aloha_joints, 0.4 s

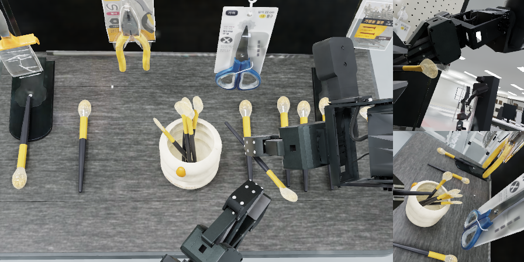R joints -39 -39 45 -94 -97 56 -19, 488 -66 205, 30 62 -72, 42 -77 -49, 7. L joints -15 24 -72 -87 -46 15 42, 415 -63 189, 76 -58 29, 7 -37 -93, 36. Camera 153 29 875, 47 -1 -88, 3 -100 3
[-0.266, 0.419, -1.249, -1.511, -0.795, 0.259, 0.739, 0.34, -0.689, -0.680, 0.793, -1.632, -1.696, 0.984, -0.338, 0.06]

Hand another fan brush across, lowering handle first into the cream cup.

[-0.277, 0.410, -1.249, -1.498, -0.792, 0.248, 0.732, 0.22, -0.690, -0.680, 0.793, -1.632, -1.696, 0.984, -0.339, 0.00]
